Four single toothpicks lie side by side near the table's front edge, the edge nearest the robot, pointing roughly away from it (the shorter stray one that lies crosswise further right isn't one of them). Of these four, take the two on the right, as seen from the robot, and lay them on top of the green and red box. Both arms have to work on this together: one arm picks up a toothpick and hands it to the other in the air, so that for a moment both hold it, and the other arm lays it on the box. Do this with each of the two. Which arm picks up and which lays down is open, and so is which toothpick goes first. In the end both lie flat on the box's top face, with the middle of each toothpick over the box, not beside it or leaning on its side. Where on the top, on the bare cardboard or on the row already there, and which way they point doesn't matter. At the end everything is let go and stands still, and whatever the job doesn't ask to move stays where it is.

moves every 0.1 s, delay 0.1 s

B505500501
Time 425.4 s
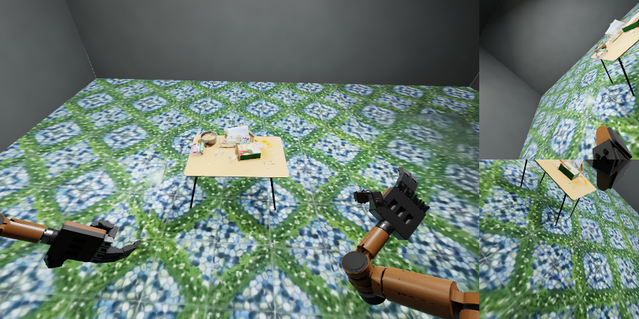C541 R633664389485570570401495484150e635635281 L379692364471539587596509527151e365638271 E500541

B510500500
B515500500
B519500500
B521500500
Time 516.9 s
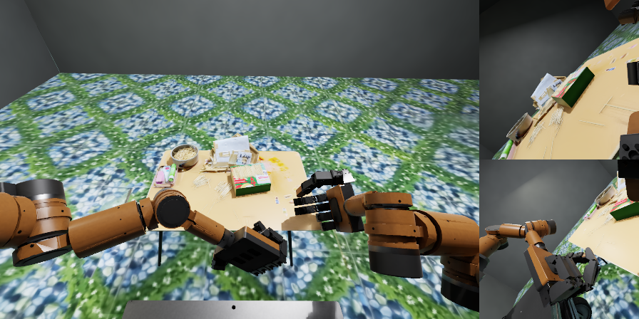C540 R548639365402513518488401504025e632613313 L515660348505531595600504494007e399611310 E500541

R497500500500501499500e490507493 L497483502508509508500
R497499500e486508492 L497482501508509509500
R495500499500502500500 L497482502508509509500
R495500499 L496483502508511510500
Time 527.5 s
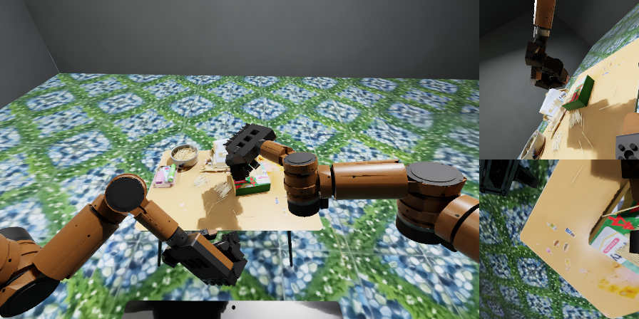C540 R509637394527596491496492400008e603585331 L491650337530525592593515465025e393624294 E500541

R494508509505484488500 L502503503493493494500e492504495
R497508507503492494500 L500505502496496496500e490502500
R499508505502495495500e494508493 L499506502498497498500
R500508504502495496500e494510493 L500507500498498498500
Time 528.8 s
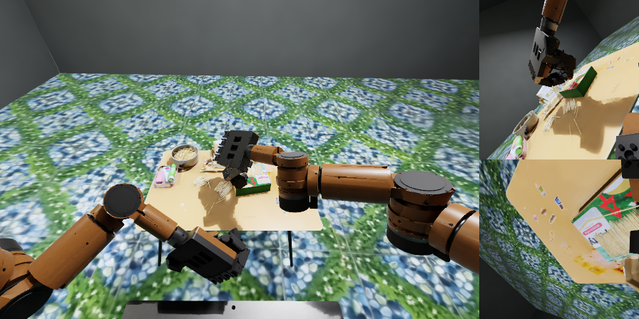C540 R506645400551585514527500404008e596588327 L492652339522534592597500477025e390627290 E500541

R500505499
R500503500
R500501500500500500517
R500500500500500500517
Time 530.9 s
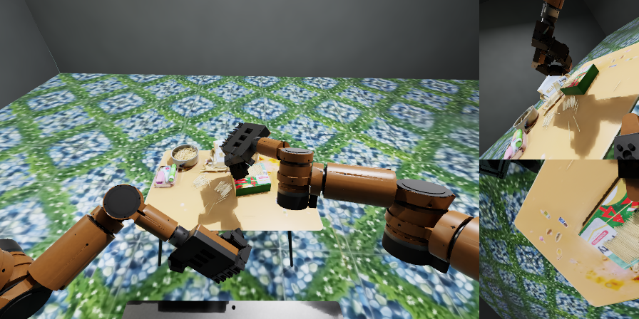C540 R508639399531595491501490400025e598592325 L493652339517538591598495483033e390628288 E500541

R520491480488526520500 L507498501486483490500
R523492477488526522500 L508497501484481489500
R525494475488527522500 L509497502483479488500e504504477
R525497476487527522500 L509496502483478487500e501503479
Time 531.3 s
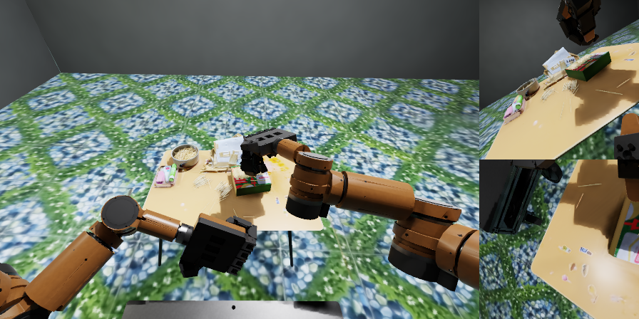C540 R517635390491594468468467411025e605602322 L496651341500556583597479514033e394630277 E500541

R523499476486527523500 L508497501482478487500
R521501479488525520500 L509497502481477486500
R519502482489522518500 L509498503480476486500e513497471
R518502483489521518500 L510498505479475486500e513495477
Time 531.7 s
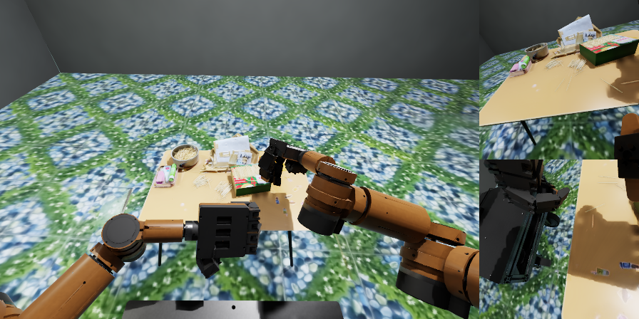C540 R527634381448577464453439437024e610612314 L500649342488578561579470554033e399630265 E500541

R519503483490521517500 L511497508480475486500
R518503483490521516500e509512485 L511498513480475485500
R517503484490520517500e509510487 L511499517479475485500e506497507
R517503486491519516500 L510498519481476486500e504498515
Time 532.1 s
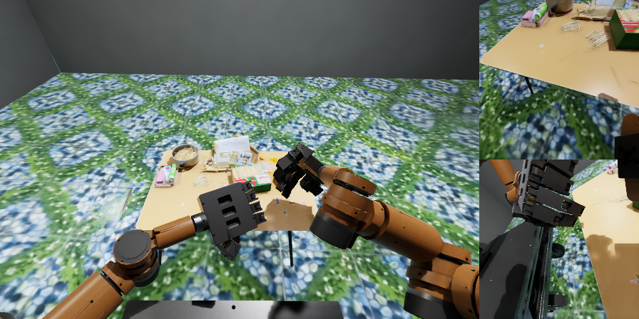C540 R535635374419554476456418464024e612619305 L504649347491596528544479588033e406627258 E500541

R516504486490519515500 L508497521483476487500
R514504487491517514500 L504498518484479488500
R514504488492517514500e508508487 L500499517485480490500
R514503488492516513500e508509494 L500501512489487495500e507502513
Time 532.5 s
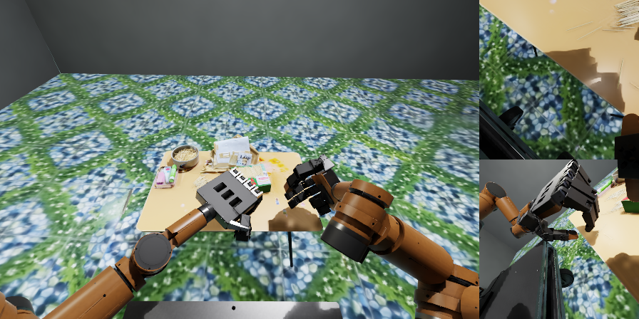C541 R542640368405531498470406488024e612626294 L506652355508600501511498599033e405628265 E500541

R513503490493514511500e500517496 L501504507493493499500e506512511
R510504492494512510500e500513491 L501515504492495499500e504508506
R508506493494511510500e507501485 L501517502493496498500e502495500
R506503496497506505500 L501505502498498499500e500492495
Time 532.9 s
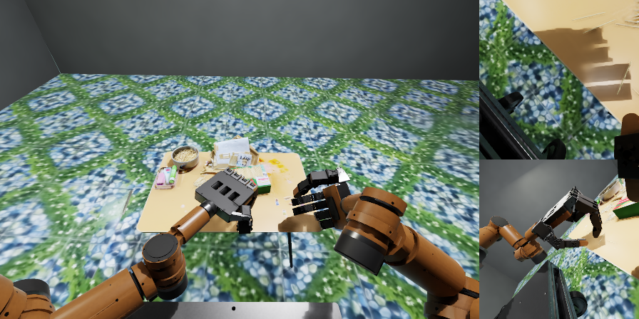C541 R547643364402515516486401502024e615629289 L506656358513599492500508600033e407627269 E500541

R502499498 L497502502
Le499501495
Le499501494
Le499501494
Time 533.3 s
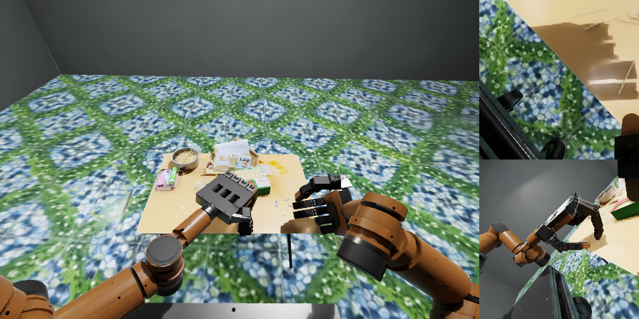C541 R548646365402513518488401504024e617630289 L506660361512599492498508600033e407628270 E500541

Le499501494
L497505497500510500500
L494510494500520500500
L490513495500522500500
L490513496500522500500e465504538
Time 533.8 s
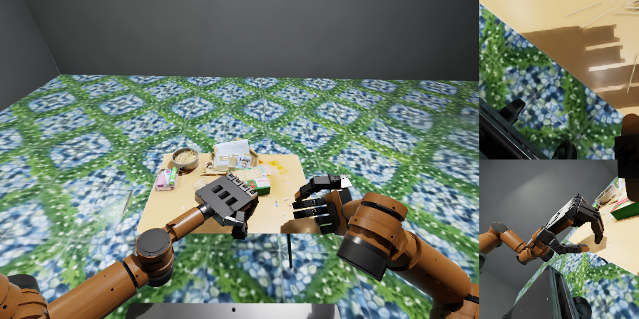C541 R547646366402513518488401504024e617630289 L505663358511599489517509598033e402630274 E500541

L494510500501512501500e488500515
L499505501
L500504499
L500505499
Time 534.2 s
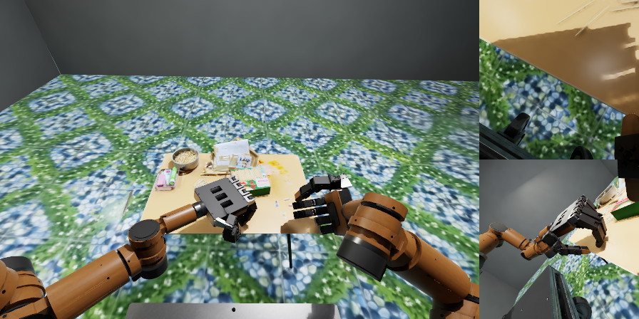C541 R547646365402513518488401504024e617630289 L503666358509599488532508595033e395631281 E500541

L501503499
L501501499
Le497500503
Le496500503
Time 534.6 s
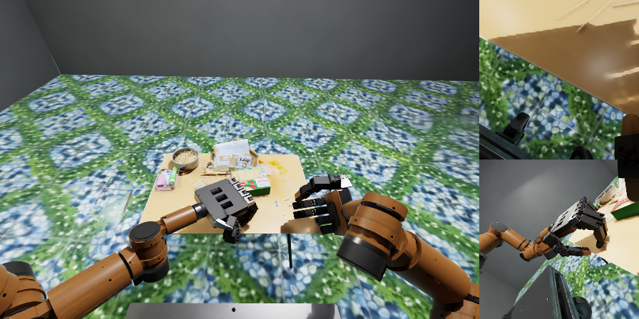C541 R547646365402513518488401504024e617630289 L503667358509599488531509595032e397631279 E500541

hold
hold
hold
hold
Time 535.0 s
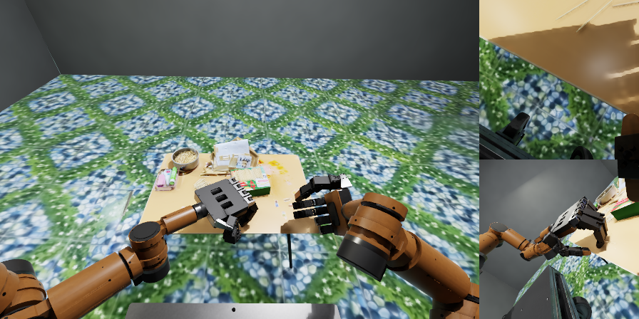C541 R547646365402513518488401504024e617630289 L503667358509599488531509595032e396631280 E500541

hold
hold
L498499497500503500500
L496499493500506500500
L494500491501509500500
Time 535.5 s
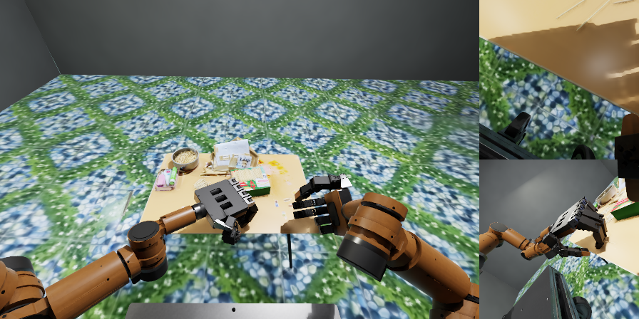C541 R547646365402513518488401504024e617630289 L502667356509599487534509593032e394631282 E500541

L494500488501510500500
L493500487500511500500
L493500487500512500500
L493500489501511501500
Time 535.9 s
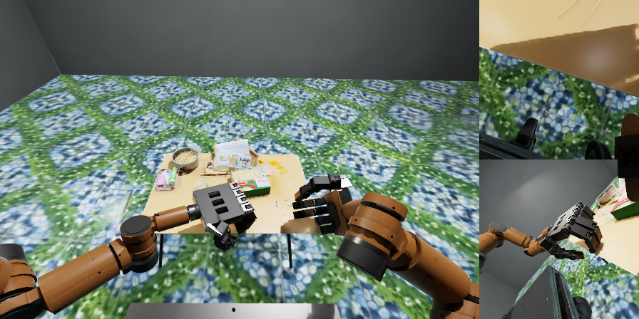C541 R547646366402513518488401504024e617630289 L500667351507599486549509587032e386631287 E500541

L493500489501510501500
L494500490500508500500
L495500492500506500500
L498500497500503500500
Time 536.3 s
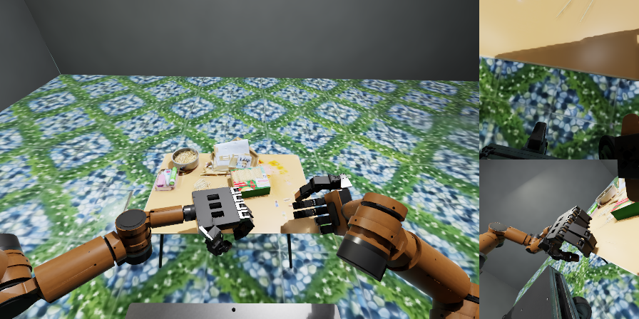C541 R547646366402513518488401504024e617630289 L497667346505599486561508579032e382630291 E500541

L499499500
hold
hold
hold
